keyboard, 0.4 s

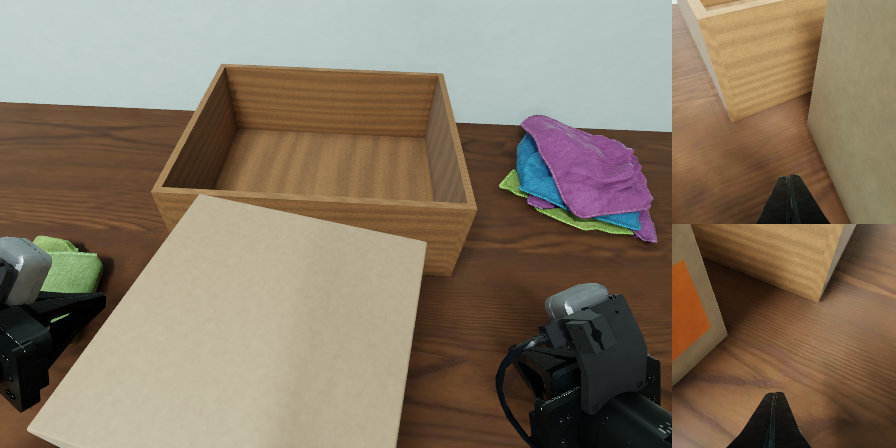R 182 359 158, -27 55 79, 93 -6 36, 0. L -235 345 203, 47 44 76, 85 0 -53, 0. Camera 470, 1 74 67, 100 -2 0

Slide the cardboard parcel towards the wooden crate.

R> a34 r10 s7 i3 q13 j3 L> d15 f4 s6 k2 e12 j1
